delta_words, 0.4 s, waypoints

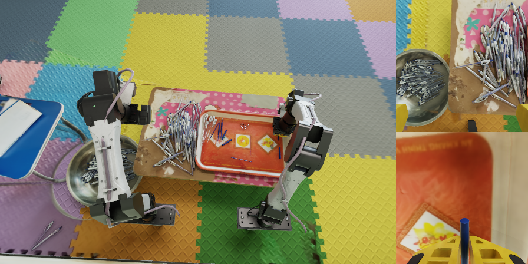R 376 935 482, -1 100 2, 98 1 -19, 6. L -222 667 416, 4 88 48, 100 -1 -5, 94. Camera 984, 1 89 46, 100 -1 0

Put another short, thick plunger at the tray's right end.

R right 10 down 27 near 4 tipnear 2 ccw 4 close 6 L right 0
